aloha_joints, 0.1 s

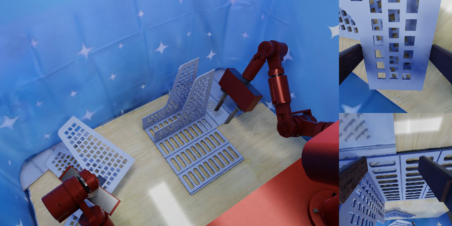R joints 140 -91 -72 -77 11 128 91, 428 -263 70, 2 39 -92, -100 8 2, 65. L joints 52 100 89 108 20 -127 -107, 390 302 78, 30 12 -95, -84 -44 -32, 86. Camera 43 229 852, 51 -32 -79, -53 -85 0
[0.906, 1.742, 1.553, 1.890, 0.356, -2.220, -1.859, 0.91, 2.449, -1.588, -1.262, -1.339, 0.187, 2.241, 1.585, 0.70]

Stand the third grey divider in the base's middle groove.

[0.913, 1.749, 1.702, 1.928, 0.311, -2.138, -1.883, 0.70, 2.402, -1.633, -1.201, -1.419, 0.218, 2.274, 1.649, 0.70]
